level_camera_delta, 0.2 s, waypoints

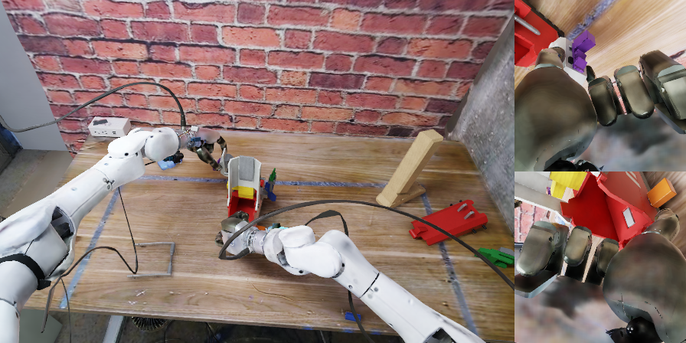R -44 810 515, 9 71 70, 99 0 -13, 93, tips -14 -110 247, -12 -220 248, 12 -136 156, 36 -137 150, 50 -146 133. L -114 746 724, 27 96 -5, 12 2 99, 33, tips -42 149 229, -41 195 227, -16 150 130, 6 152 125, 21 163 111. Camera 880, 0 74 68, 100 0 0

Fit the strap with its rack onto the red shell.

R500511513501506500503t500500500i500500500m500500500r500500500 L506507500501502500467t500500500i500500500m500500500r500500500
